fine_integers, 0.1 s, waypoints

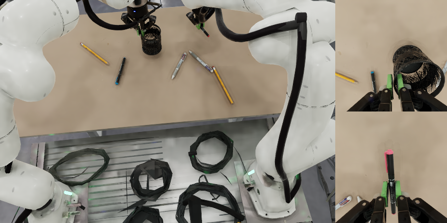R 631 -238 59, -1 -1 -100, 41 -91 0, 10. L 560 15 124, 0 1 -100, -25 -97 -1, 6. Camera -238 -21 1001, 45 -3 -89, -11 -99 -2
63082,-23764,5862,30677,6524,-126,1007,56048,1518,12362,-31102,4001,2,599

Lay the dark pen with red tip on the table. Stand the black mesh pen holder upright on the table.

62414,-22143,5860,30377,7886,-113,0,55015,2947,12405,-31118,4129,-126,0
